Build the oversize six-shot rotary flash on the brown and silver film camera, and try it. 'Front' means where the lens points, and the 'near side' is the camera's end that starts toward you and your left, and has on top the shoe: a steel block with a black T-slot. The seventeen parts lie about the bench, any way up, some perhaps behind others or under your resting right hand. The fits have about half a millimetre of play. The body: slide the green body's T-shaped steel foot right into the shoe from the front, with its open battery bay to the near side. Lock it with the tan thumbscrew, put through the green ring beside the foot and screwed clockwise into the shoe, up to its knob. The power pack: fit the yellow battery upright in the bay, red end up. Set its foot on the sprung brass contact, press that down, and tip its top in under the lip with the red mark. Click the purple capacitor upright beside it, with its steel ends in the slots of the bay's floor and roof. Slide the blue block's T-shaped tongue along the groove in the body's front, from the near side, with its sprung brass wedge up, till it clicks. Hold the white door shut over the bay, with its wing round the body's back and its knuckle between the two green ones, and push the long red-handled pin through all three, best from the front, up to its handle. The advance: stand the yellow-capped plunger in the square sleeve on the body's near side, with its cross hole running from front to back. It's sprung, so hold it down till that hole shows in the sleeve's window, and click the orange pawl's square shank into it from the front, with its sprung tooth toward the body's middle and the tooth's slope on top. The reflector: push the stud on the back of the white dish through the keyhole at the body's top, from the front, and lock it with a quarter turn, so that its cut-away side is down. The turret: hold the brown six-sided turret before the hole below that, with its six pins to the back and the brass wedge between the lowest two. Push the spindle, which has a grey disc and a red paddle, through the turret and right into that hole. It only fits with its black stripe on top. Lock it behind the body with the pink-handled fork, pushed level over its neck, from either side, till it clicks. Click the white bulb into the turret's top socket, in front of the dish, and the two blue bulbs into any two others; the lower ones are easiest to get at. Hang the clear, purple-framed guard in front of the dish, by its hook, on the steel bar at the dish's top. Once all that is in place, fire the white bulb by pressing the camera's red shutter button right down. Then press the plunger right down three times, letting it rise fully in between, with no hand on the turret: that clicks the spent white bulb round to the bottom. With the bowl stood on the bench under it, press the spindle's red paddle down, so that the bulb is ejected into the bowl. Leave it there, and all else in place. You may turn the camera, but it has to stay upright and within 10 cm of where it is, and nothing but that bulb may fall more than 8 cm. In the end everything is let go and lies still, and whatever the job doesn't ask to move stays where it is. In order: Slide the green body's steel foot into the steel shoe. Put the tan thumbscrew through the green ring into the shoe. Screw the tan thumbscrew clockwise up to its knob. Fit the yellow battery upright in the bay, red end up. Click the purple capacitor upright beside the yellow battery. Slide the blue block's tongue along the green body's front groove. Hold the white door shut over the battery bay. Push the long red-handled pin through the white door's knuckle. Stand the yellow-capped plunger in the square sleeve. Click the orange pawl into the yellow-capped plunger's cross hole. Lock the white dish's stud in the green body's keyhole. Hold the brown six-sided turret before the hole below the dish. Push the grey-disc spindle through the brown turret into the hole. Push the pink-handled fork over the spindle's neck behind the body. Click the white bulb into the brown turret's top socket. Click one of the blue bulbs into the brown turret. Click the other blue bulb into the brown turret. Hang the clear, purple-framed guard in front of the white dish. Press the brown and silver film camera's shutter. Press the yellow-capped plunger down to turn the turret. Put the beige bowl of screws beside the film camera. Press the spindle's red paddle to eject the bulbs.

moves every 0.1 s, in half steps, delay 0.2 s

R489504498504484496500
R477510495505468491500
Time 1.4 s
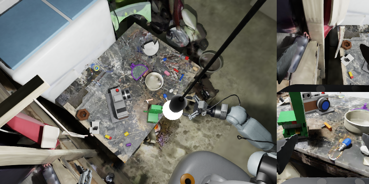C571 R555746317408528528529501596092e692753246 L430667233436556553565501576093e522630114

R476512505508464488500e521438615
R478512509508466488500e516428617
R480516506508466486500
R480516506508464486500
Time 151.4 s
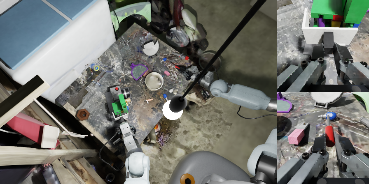C571 R561764387429533562566501575013e688709296 L473741295470561573592499538014e493659155

R500506494
R500506494
R500506494
R500506494
R500506494
R486492471499490501490
R474478448499480501490
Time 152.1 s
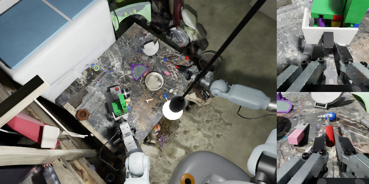C571 R560764386428533561565501576013e689710295 L473741295470561573592499538014e493659155

R468466440499476504490
R479474461500484503490
R477482460500484503490
R467484447499480504490
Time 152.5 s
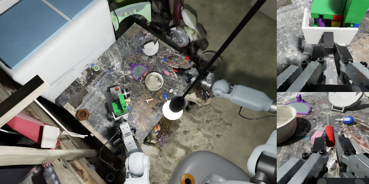C571 R556759377421532552555502583013e691711293 L473741295470561573592499538014e493659155

R458482439499478504490
R470486458500484503490
R468486459500484503490
R462486450500480503490
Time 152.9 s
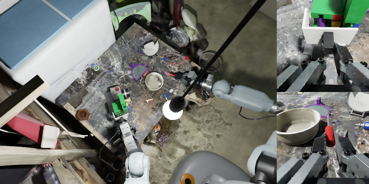C571 R549756367414530540543504590013e691710294 L473741295470561573592499538014e493659155

R454486441499478501490
R468490459499484501490
R466488457500484503490
R459490450500482503490
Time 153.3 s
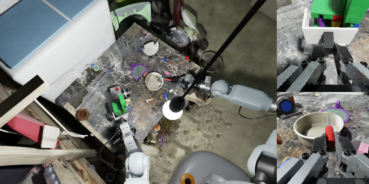C571 R542754358409529528531505595013e688708296 L473741295470561573592499538014e493659155

R452488444500478503490
R465492459500484500490
R466494463500486500490
R459494453500482503490
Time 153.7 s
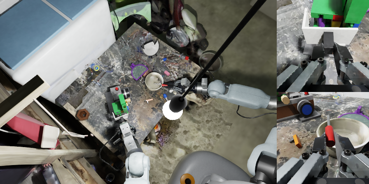C571 R534752348405528516518505598013e684703301 L473741295470561573592499538014e493659155

R452490446501478501490
R469496466500486500490
R466494466501486501490
R460498455501482501490
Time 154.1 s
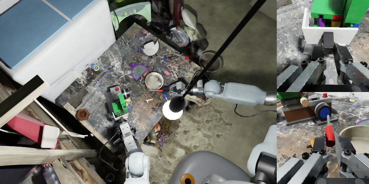C571 R526750338404527504506505600013e677696307 L473741295470561573592499538014e493659155

R453496445501478499490
R469502466501486499490
R468500467503486500490
R462500456501482499490
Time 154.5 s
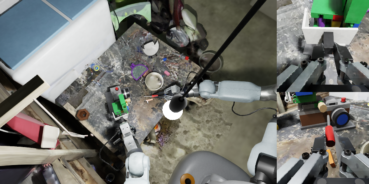C571 R518748329404526493493504600013e667687312 L473741295470561573592499538014e493659155

R452496446504478498490
R466498469503486500490
R471500473501490499490
R471502473501490499490
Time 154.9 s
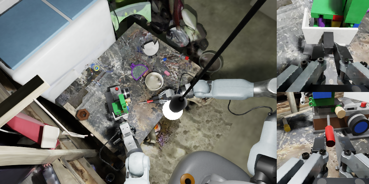C571 R510748320405526481481503598013e656681316 L473741295470561573592499538014e493659155

R466494469503486500490
R474498478503490500490
R477500487501494501490
R480500489
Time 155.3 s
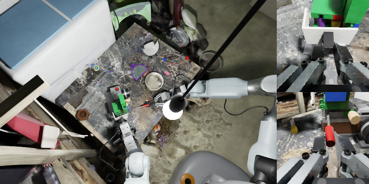C571 R504748314407527474474502596013e649678318 L473741295470561573592499538014e492659155

R483500492500498500490
R486498495500496500490
R486498495
R487498496
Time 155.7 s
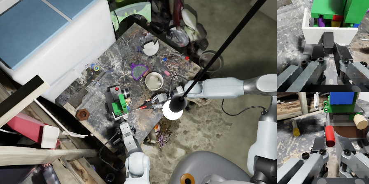C571 R501748311408527471471502596013e644677318 L473741295470561573592499538014e492659155

R487498493501498501490
R491500495
R494500500
hold
